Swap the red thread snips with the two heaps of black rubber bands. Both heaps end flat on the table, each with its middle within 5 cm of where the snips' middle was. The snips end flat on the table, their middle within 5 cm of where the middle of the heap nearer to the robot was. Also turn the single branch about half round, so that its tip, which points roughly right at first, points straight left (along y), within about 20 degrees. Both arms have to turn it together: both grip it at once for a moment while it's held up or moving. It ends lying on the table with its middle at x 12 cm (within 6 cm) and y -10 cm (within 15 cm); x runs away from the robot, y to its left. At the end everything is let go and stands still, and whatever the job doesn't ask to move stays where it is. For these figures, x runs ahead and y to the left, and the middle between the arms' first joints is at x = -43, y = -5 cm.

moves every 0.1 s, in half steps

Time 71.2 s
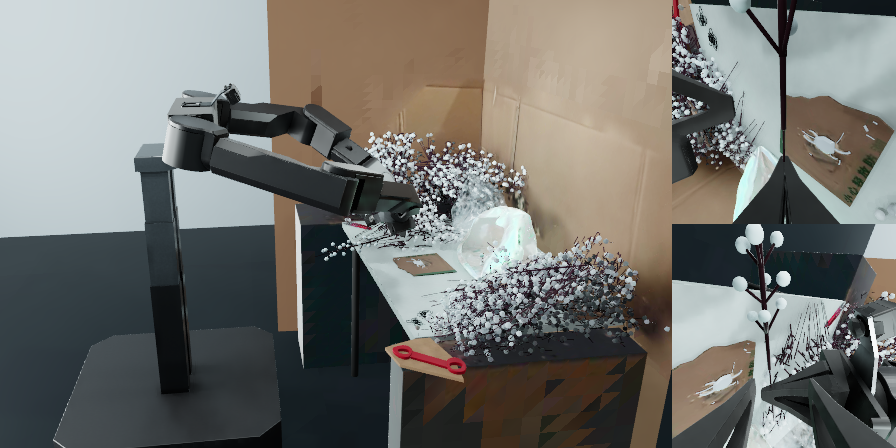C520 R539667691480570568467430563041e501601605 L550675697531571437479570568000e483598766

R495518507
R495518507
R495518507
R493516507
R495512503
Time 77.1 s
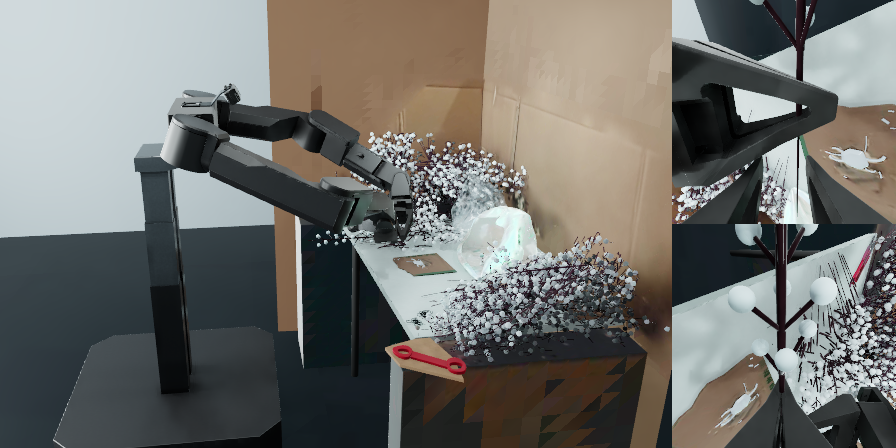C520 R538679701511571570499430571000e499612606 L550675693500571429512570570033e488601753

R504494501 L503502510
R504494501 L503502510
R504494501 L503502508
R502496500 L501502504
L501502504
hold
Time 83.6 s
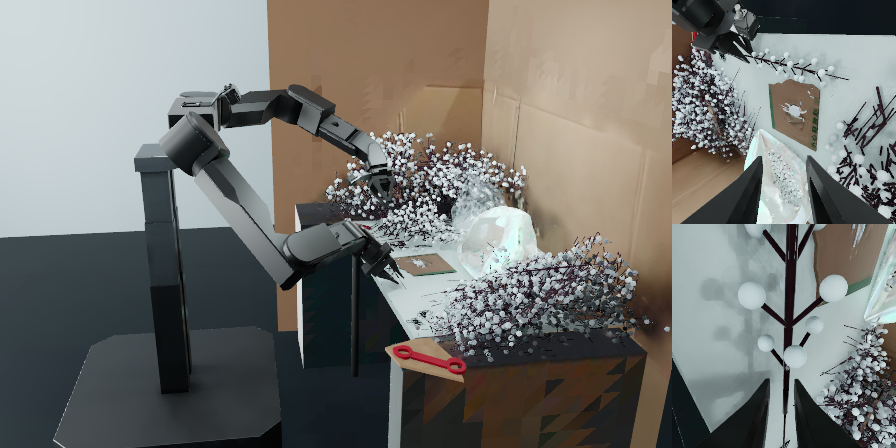C520 R546694661571571503569430516019e478644592 L540659724524571434487570570033e469586788

R495490505502498498517
R490488503500500500517
R484484502500500500509
R482484502
R472472500
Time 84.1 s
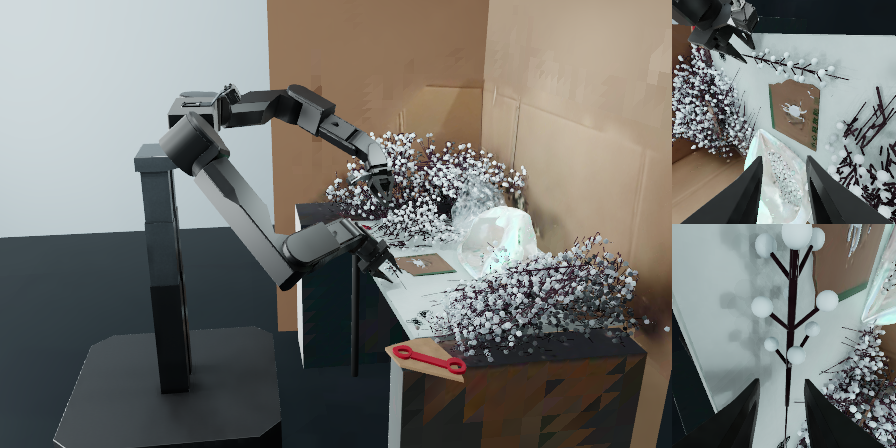C520 R542693663570571503570430516034e477644591 L540659724524571434487570570033e469586788

R464460497
R459448492
R455444488
R459448492
R464454495
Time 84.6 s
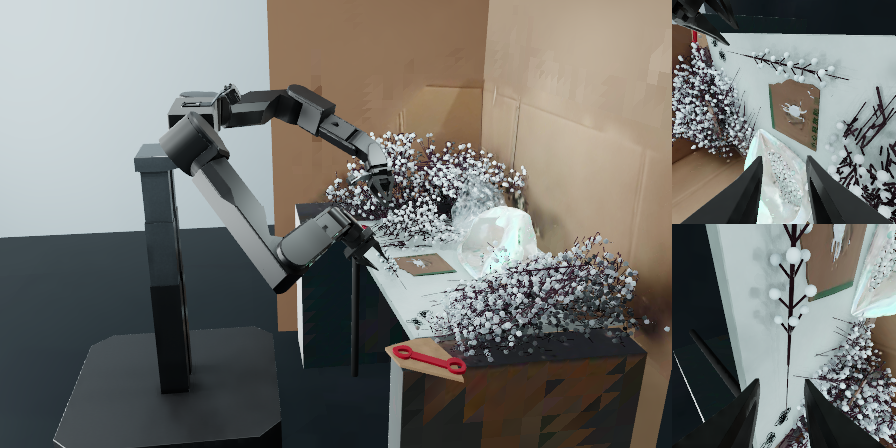C520 R532683663570571503570430516034e475644587 L540659724524571434487570570033e469586788

R481472493
R493486491
R500494488
R500496486
R502494488
R502496488
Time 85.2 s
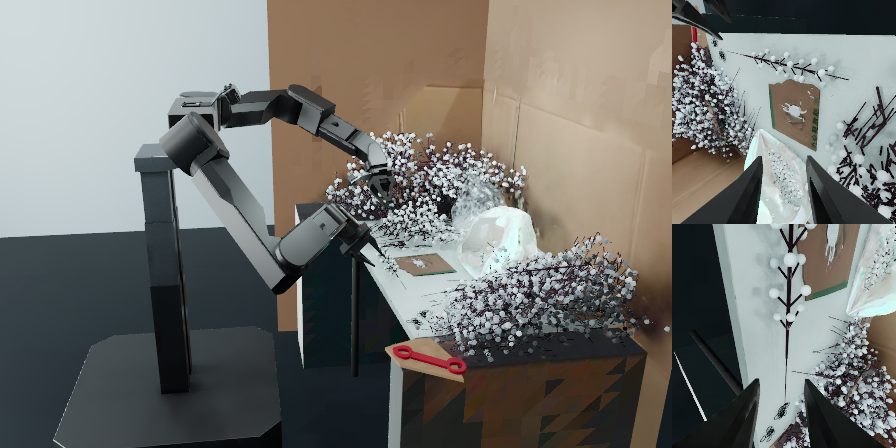C520 R530681663570571504570430516034e474644586 L540659724524571434487570570033e469586788

R501496490
R499498496
hold
hold
hold
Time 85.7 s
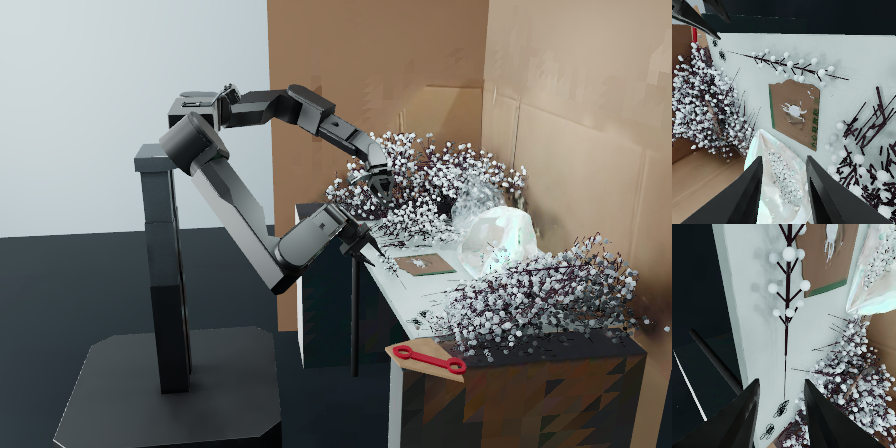C520 R530680662571571504569430516034e474644585 L540659724524571434487570570033e469586788

hold
hold
hold
hold
hold
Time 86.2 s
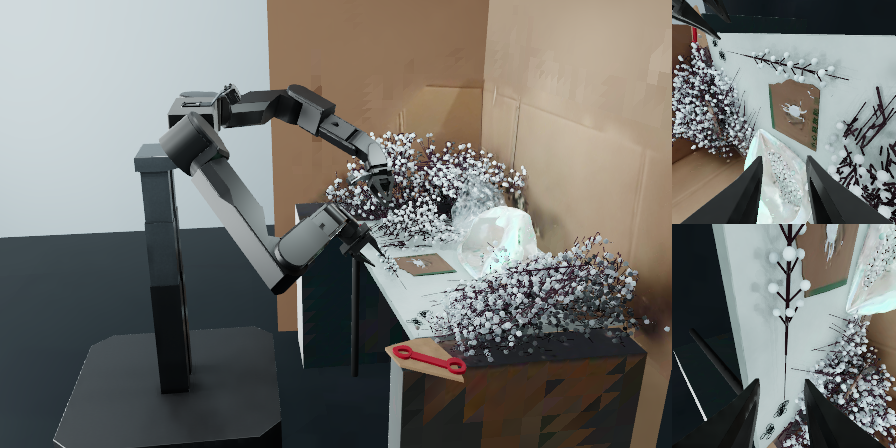C520 R530680662571571504569430516034e474643585 L540659724524571434487570570033e469586788

hold
hold
hold
hold
hold
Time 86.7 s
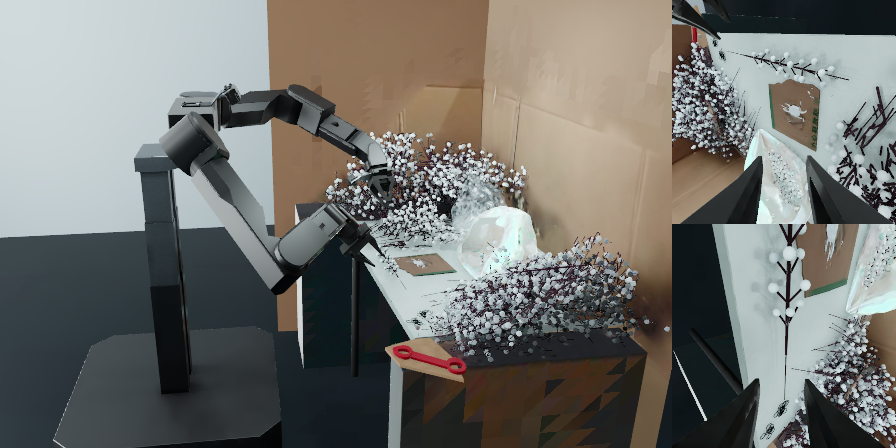C520 R530680662571571504569430516034e474643585 L540659724524571434487570570033e469586788

done
